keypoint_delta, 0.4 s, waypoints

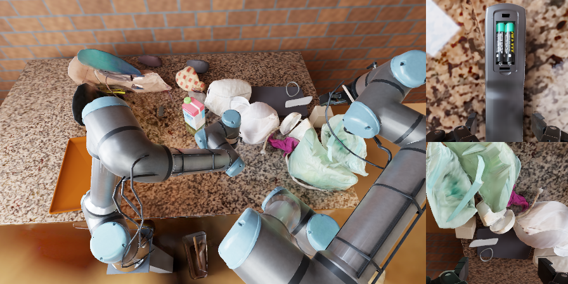R 409 583 528, 0 87 49, -100 2 -4, 88. L 67 997 551, 1 100 0, 51 0 86, 73. Camera 1010, -1 84 54, 100 1 0

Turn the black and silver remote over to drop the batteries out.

L500500500479500465520499535
